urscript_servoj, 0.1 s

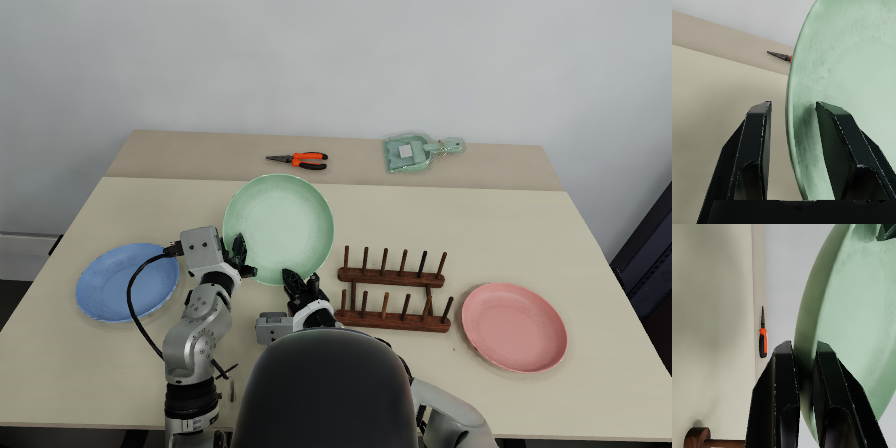R joints -57 -14 63 12 -35 35 -4, 393 96 124, 81 58 -7, 9 0 100, 8. L joints -38 13 17 -20 -33 54 19, 419 188 178, 99 3 -14, 8 -95 29, 25. Camera -66 2 731, 70 2 -72, 6 -100 3
servoj([-0.9993, -0.2365, 1.0973, 0.2131, -0.6143, 0.6120, -0.0709]) # right
rq_move(233) # right
servoj([-0.6604, 0.2241, 0.2966, -0.3465, -0.5730, 0.9498, 0.3333]) # left
rq_move(186) # left

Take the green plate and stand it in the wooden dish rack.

servoj([-1.0029, -0.2425, 1.0961, 0.2103, -0.6142, 0.6298, -0.0426]) # right
rq_move(255) # right
servoj([-0.6625, 0.2297, 0.3016, -0.3520, -0.5776, 0.9412, 0.3188]) # left
rq_move(183) # left
